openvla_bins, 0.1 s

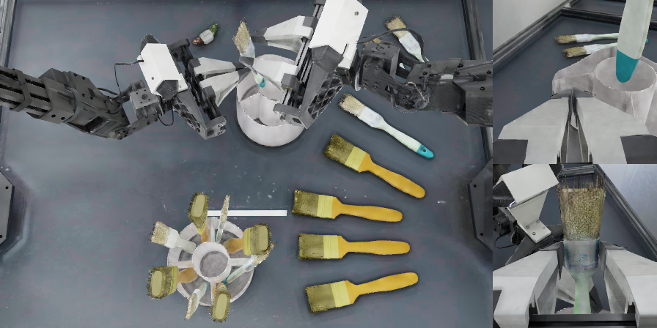R 8 -144 635, -87 -28 40, 35 -93 13, 25. L -12 -140 782, 90 -37 23, 42 87 -26, 0. Camera 822, 0 -28 -96

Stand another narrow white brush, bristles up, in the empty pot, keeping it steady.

126 127 128 129 127 129 0 128 128 128 128 128 128 0
